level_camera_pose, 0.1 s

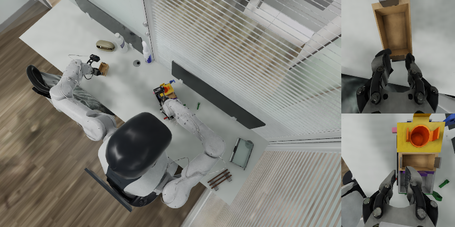R -39 1092 339, -25 86 45, 88 1 47, 19. L -588 1211 617, 13 94 31, 93 0 -37, 29. Camera 1312, 1 98 22, 100 -1 0
R490773335475586545588501547019 L353803404513594531593500463029

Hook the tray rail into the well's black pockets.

R493772333475583550588499547020 L353803404513594532593500463000
